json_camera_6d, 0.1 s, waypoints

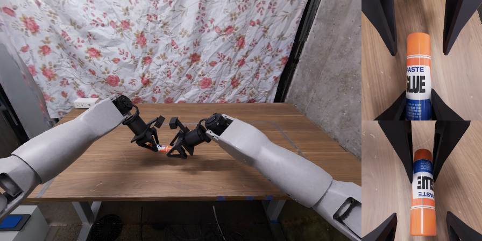R -37 113 700, -77 45 44, 18 -51 84, 57. L -98 107 711, 57 76 33, -19 51 -84, 26. Base. Camera 549, 0 -85 -52
{"right": {"position": [-0.037, 0.113, 0.700], "rotation": [-0.606, -0.732, -0.312, 0.185, -0.510, 0.840], "gripper": 0.057}, "left": {"position": [-0.098, 0.107, 0.711], "rotation": [0.803, -0.413, -0.430, -0.190, 0.507, -0.841], "gripper": 0.026}, "base": [0.000, 0.000, 0.000]}

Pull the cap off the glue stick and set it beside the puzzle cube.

{"right": {"position": [-0.037, 0.113, 0.699], "rotation": [-0.606, -0.732, -0.310, 0.179, -0.506, 0.844], "gripper": 0.055}, "left": {"position": [-0.098, 0.108, 0.711], "rotation": [0.802, -0.417, -0.428, -0.187, 0.505, -0.843], "gripper": 0.000}, "base": [0.000, 0.000, 0.000]}
